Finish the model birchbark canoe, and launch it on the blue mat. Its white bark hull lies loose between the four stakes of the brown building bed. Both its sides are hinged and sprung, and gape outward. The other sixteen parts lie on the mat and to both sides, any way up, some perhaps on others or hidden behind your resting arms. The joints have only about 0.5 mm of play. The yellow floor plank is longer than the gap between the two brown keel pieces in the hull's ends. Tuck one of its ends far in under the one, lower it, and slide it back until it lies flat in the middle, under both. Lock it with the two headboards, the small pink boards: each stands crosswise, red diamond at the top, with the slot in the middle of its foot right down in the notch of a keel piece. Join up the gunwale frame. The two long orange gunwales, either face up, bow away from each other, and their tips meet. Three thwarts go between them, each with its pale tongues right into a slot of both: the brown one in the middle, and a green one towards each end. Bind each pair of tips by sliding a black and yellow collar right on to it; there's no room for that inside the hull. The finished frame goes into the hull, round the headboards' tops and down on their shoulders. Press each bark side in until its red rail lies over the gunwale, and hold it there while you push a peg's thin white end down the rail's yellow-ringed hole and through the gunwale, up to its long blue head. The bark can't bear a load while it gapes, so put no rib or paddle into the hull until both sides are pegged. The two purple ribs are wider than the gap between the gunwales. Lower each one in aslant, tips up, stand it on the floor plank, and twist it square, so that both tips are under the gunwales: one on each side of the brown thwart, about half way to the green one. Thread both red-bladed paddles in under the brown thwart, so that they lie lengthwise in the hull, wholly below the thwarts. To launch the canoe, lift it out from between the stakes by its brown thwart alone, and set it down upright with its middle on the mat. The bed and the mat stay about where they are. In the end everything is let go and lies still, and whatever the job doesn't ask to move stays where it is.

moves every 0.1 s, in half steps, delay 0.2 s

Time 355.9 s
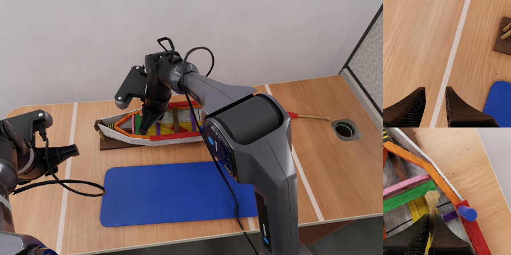C555 R472649362476596515533493594006 L419635318480594528590506543023

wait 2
R504506500499506494494
R508512499497512490494
R506512501495514487494
R500514500494506483494
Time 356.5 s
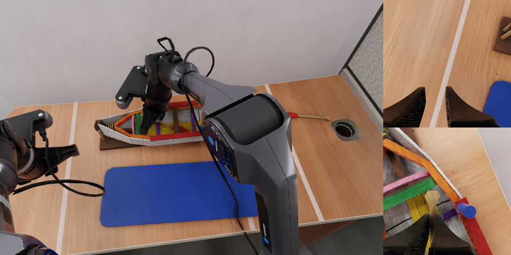C555 R474649362478596515535493594006 L419635318480594528590506543023

R494518495492498479494
R493522491490494475494
R495524491488494475494
R499520492492486481494
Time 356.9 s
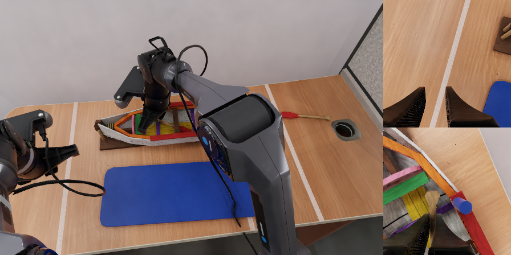C555 R475650363488598513538492592006 L419635318480594528590506543023

R503516490495478489494
R505512488498472496494
R505512488498466496494
R505508492500464498494
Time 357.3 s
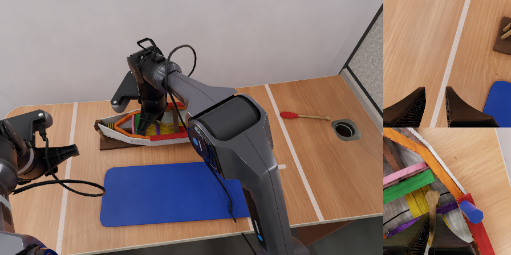C555 R475652361496600509530492595006 L419635318480594528590506543023

R504504498502462500494
R504502500502462500494
R504502502502462500494
R503504506502470500494
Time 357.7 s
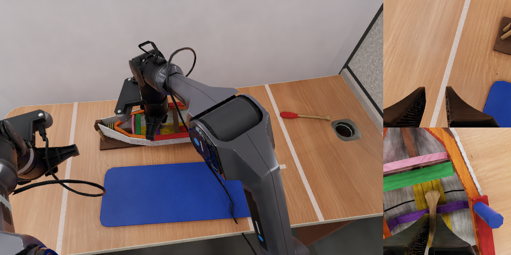C555 R477653359497600507511493599006 L419635318480594528590506543023

R501506512502476500494
R501506514502482498494
R500508518500484498494
R502510518500486496494
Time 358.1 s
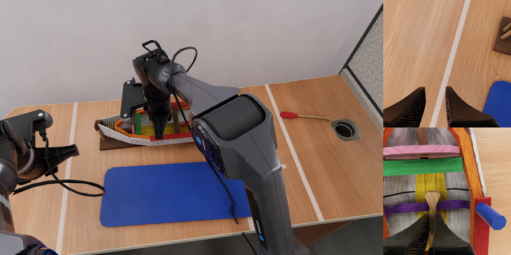C555 R479653360497600507495493600006 L419635318480594528590506543023

R501518514501490494494
R497524506499494494494
R496522504499496494494
R496516502
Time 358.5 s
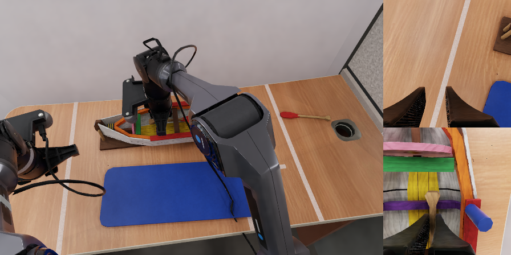C555 R479653363497600509490491599006 L419635318480594528590506543023

R496512500
R494510499
R494510499
R494510499
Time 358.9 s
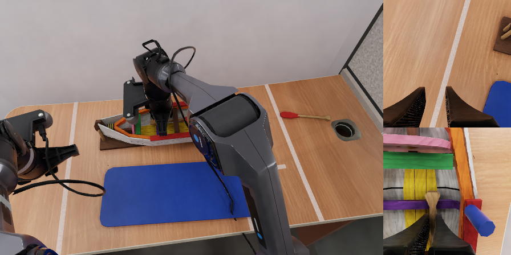C555 R480655364499600509489491599006 L419635318480594528590506543023

R496510498
R496506498
hold
hold
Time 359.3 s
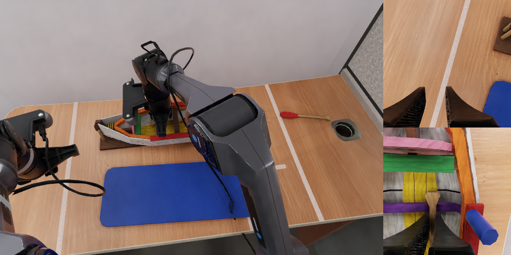C555 R479656363500600508488492599006 L419635318480594528590506543023

hold
hold
R500500500500500500514
R500500500500500500513
R500500500500500500509
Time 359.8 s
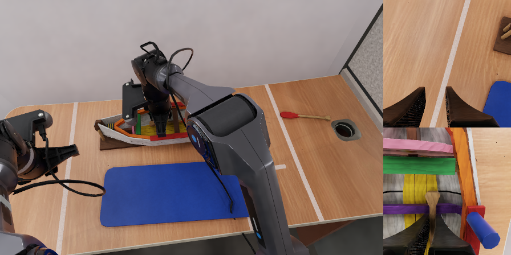C555 R479656363500600508488492599008 L419635318480594528590506543023

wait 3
R500482500504500504500
R500462500509500507500
R504438500513500507500
R508418501513500509500
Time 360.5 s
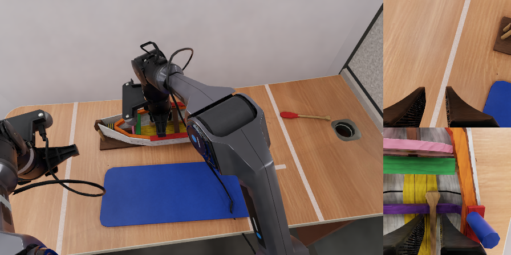C555 R479655363499600508488492599018 L419635318480594528590506543023

R522428504511502507500
R538442504506502503500
R582454504508504499525
R622456506510508497525
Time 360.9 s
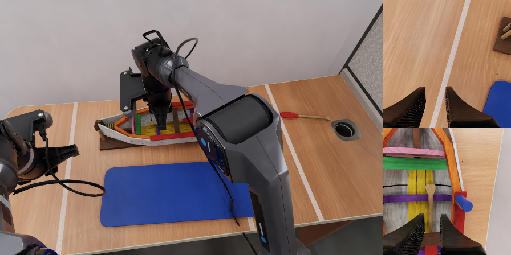C555 R479645364495599515488484598018 L419635318480594528590506543023

R648462511511510493512
R653466517511510493500
R653474515507508491500
R653480513503508488500
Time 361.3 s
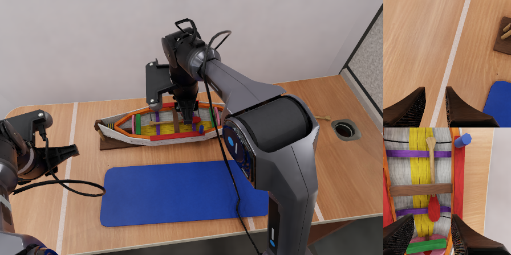C555 R499638364499598518493482598042 L419635318480594528590506543023

R656486512497508488500
R656490508493508487500
R656494506495508487500
R656494508497508488500
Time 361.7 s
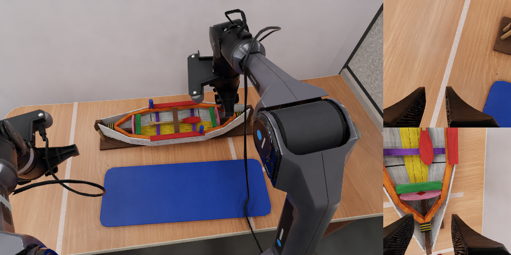C555 R524636368506598518497482598042 L419635318480594528590506543023

R656498510501508488500
R656502510501508488500
R656512510499508488500
R653516513499508488500
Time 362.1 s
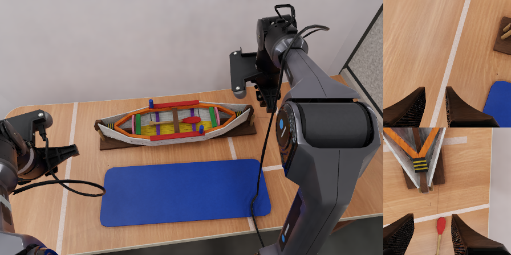C555 R550635369513598516502484599042 L419635318480594528590506543023

R653522515499508488500
R653526515499506490500
R647540513497506492500
R641552512492506495500
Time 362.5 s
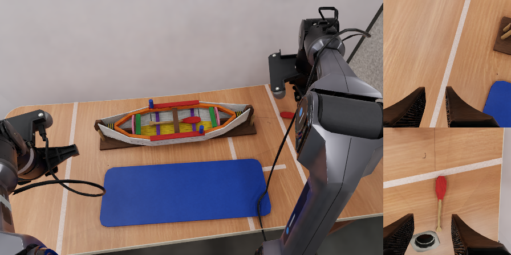C555 R575638370519597512507486599042 L419635318480594528590506543023

R603560510490504499500
R568564505488502503500
R532544499490500503500
R512520497494500503500
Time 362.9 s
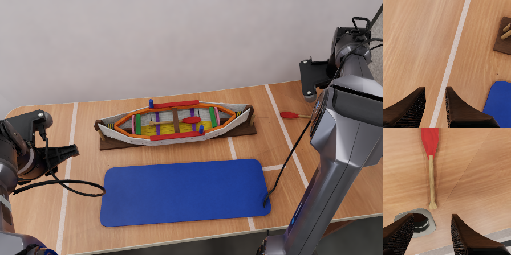C555 R596647372522597508511489599042 L419635318480594528590506543023

R504504498
hold
hold
hold
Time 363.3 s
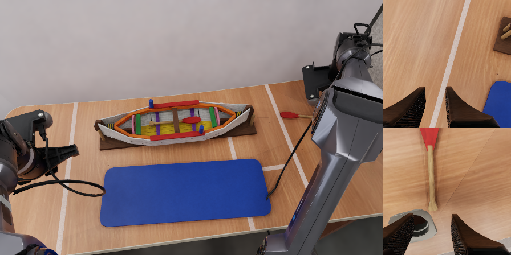C555 R598651373521598504511493599042 L419635318480594528590506543023

hold
R484520500496500504480
R468540503491500505480
R468550501491500505490
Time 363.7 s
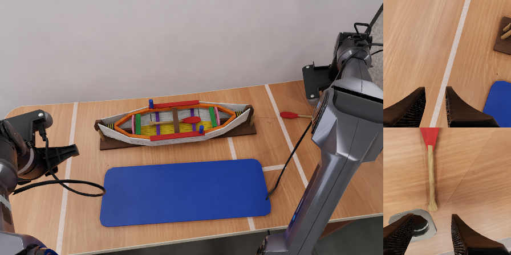C555 R599651373521598504511493599042 L419635318480594528590506543023

R472552501491500505500
R484544500494502503500
R494536501
R498524502
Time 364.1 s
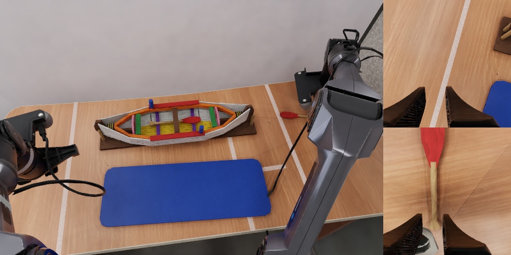C555 R595658372518598499510499600023 L419635318480594528590506543023

R498516504
R498510504
R498508502
R498506502
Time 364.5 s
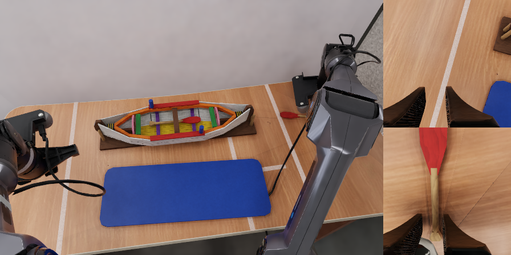C555 R594662372517598497511501599023 L419635318480594528590506543023

R498504502
R498502502
hold
hold
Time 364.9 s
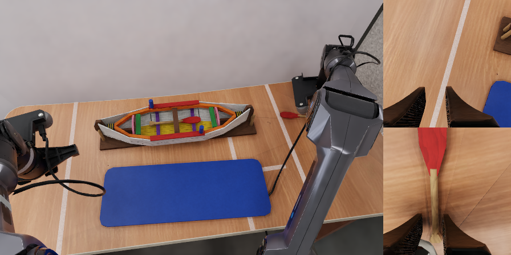C555 R594662372517598497511501599023 L419635318480594528590506543023

hold
R500502502500498500477
R500502502500498500477
R500502500500500502491
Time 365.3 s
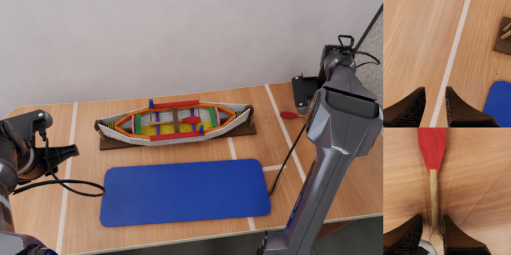C555 R594662372518598498511500599016 L419635318480594528590506543023

R500502498500500502494
R500502498500500502494
R500502498500500502494
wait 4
R498474502504500496494
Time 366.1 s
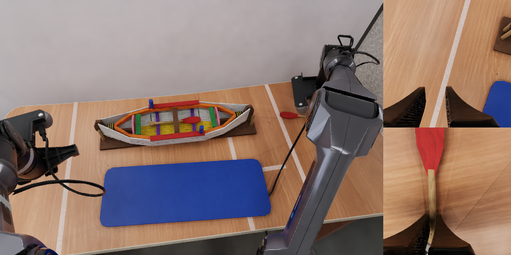C555 R594662372518598498511500599006 L419635318480594528590506543023

R496448502511498493494
R478404500517496490494
R466360503524494484494
R431352507524486480494
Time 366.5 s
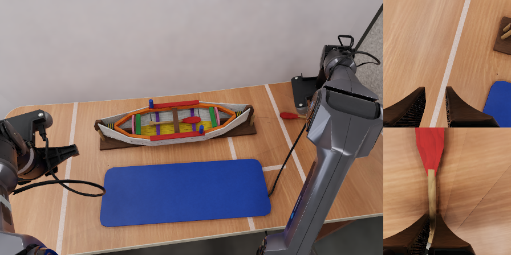C555 R593660371518598499510499599006 L419635318480594528590506543023

R405364505521480476494
R380400498513476475494
R368424497506474477494
R360448496506472477494
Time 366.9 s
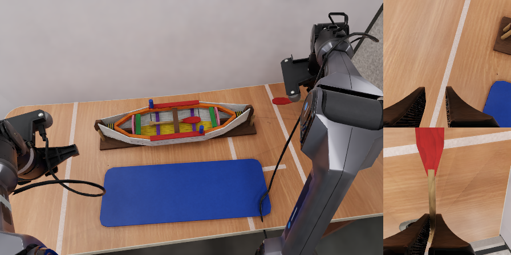C555 R580640372526596512499488599006 L419635318480594528590506543023

R358460496506470477494
R356474496507470475494
R358482496505472474494
R358490496509472475494
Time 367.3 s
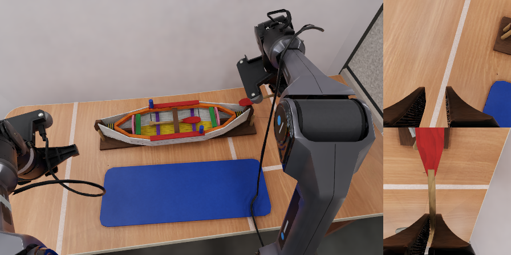C555 R555634372533592519479488597006 L419635318480594528590506543023

R360496496511472475494
R366506495511474475494
R374512497511476475494
R424512498508486483494
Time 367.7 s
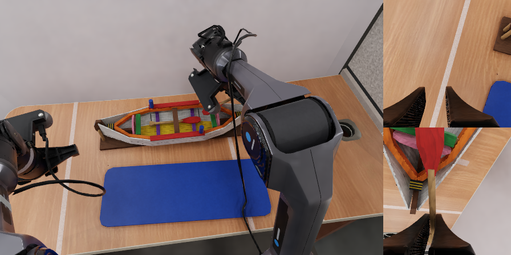C555 R529635372539587530458488590006 L419635318480594528590506543023

R470504501507496489494
R501508506503502494494
R514520505497504494494
R514516505497504494494
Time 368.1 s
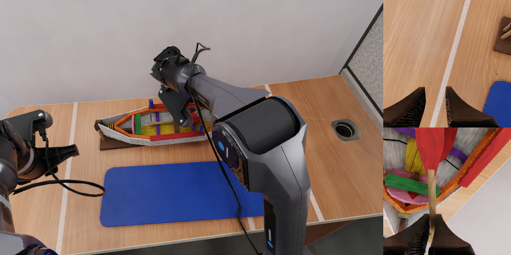C555 R514639370542583535448491585006 L419635318480594528590506543023

R512504505
R508492505
R507486507
R507486507
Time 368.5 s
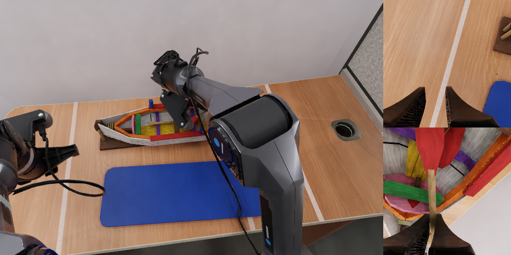C555 R515643370545584532448494586006 L419635318480594528590506543023

R507486507
R508488505
R506490505
R504492502
R502494502
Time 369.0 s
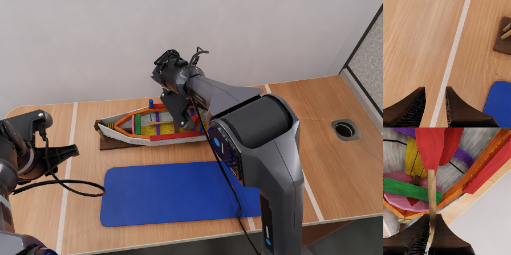C555 R516642370545583533449494586006 L419635318480594528590506543023

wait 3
R490504497498498502494
R481510494
R475514493496496502494
R471520491494496503494
R469524489492496503494
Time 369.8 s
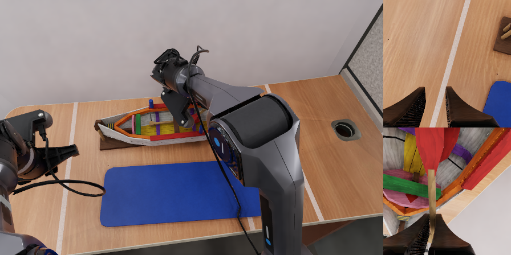C555 R516642371546583533449493586006 L419635318480594528590506543023

R467526489492496503494
R469524487491496505494
R469522485491496507494
R471520485491496509494
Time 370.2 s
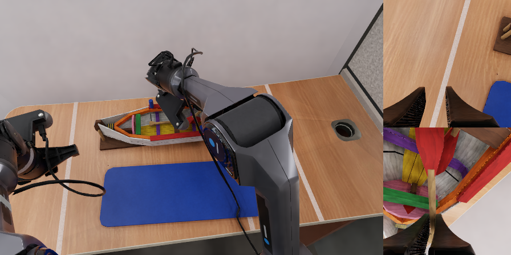C555 R512644370544584532448495585006 L419635318480594528590506543023

R469520485491496509494
R469520487493496509494
R471518489493496509494
R473516491493494507494
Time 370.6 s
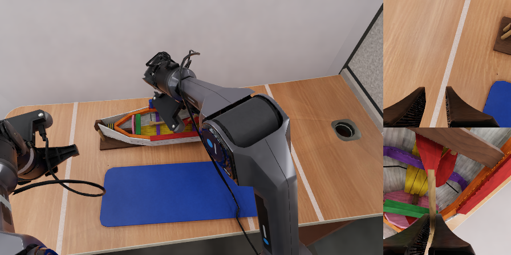C555 R509646368541586529449495586006 L419635318480594528590506543023

R473516491493494507494
R473518491495494508494
R473518491495494508494
R477514494495496508494
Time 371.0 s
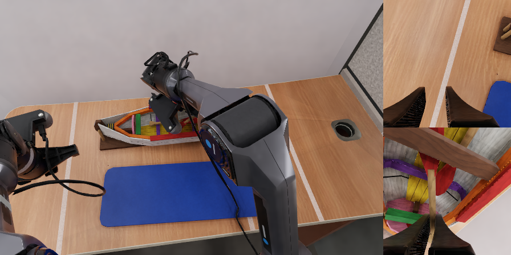C555 R507647367539588527448496586006 L419635318480594528590506543023

R482514494495496506494
R484512496498496504494
R486510499498494504494
R486510499498496504494
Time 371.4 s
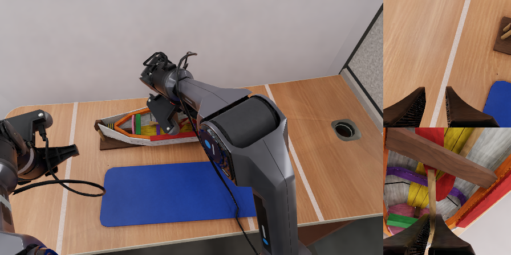C555 R506647366537589526448496586006 L419635318480594528590506543023

R486510499498496504494
R488508499
R492506499
R496502500
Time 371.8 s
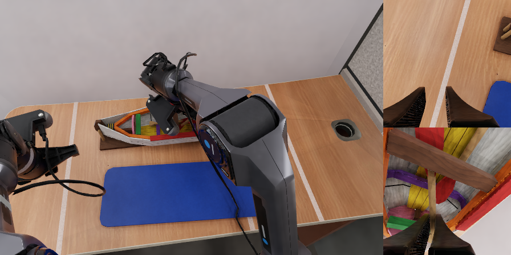C555 R505648366537590526448497585006 L419635318480594528590506543023

hold
hold
hold
R496506500498494502494
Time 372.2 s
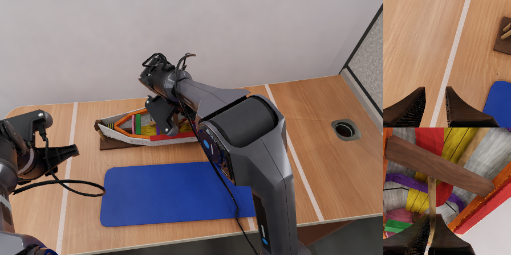C555 R504649366536590526447497585006 L419635318480594528590506543023

R492510501495488506494
R490514501495484510494
R496516498490490515494
R503516494486498519494
R509512495486504521494
